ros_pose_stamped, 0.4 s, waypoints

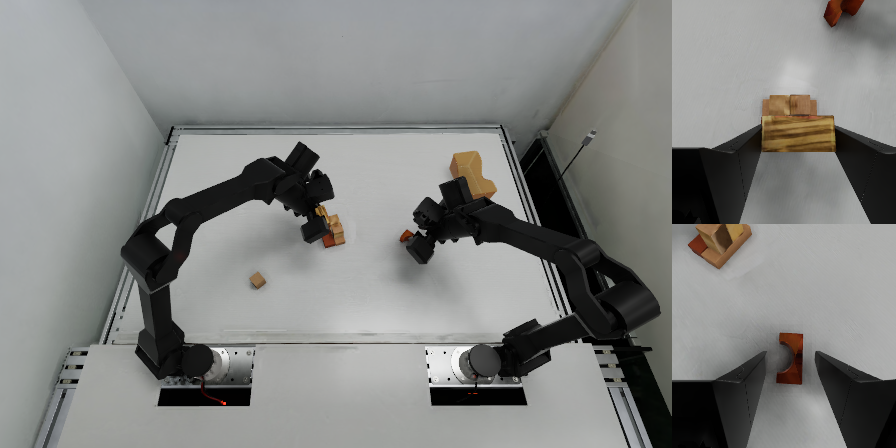R 309 -203 57, 34 42 -84, 78 -62 0, 44. L 340 52 95, 14 -45 -88, -95 -30 0, 55. Camera -119 10 828, 51 0 -86, 0 -100 0
right_pose: {position: {x: 0.3088, y: -0.2029, z: 0.0568}, orientation: {x: -0.865, y: -0.417, z: -0.252, w: 0.120}}
right_gripper: {position: 0.0445}
left_pose: {position: {x: 0.3399, y: 0.0521, z: 0.0951}, orientation: {x: 0.782, y: -0.574, z: 0.196, w: 0.143}}
left_gripper: {position: 0.0550}

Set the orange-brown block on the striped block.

right_pose: {position: {x: 0.3098, y: -0.2009, z: 0.0537}, orientation: {x: -0.870, y: -0.406, z: -0.253, w: 0.118}}
right_gripper: {position: 0.0453}
left_pose: {position: {x: 0.3427, y: 0.0444, z: 0.0901}, orientation: {x: 0.780, y: -0.576, z: 0.198, w: 0.143}}
left_gripper: {position: 0.0143}
